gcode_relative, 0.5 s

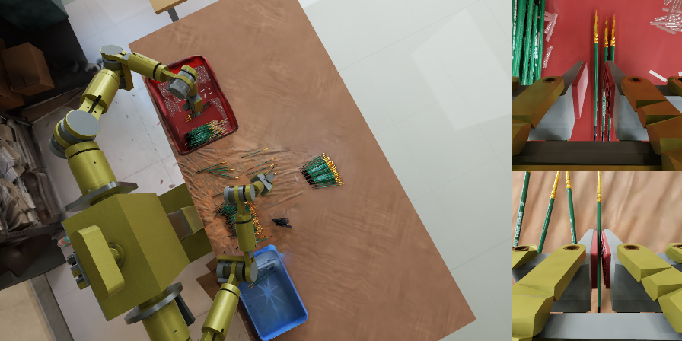R 512 -1 18, 31 6 -95, 18 -98 -1, 4. L 339 453 46, -21 -3 -98, -14 99 0, 16. Camera 426 -26 1287, 4 7 -100, 89 -46 0

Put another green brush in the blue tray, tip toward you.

T1 G91 G1 X1.2 Y-1.3 Z22.2 A0.0 B0.0 C0.0 S0.0
T2 G91 G1 X-0.9 Y-0.6 Z28.1 A0.0 B0.0 C0.0 S18.3
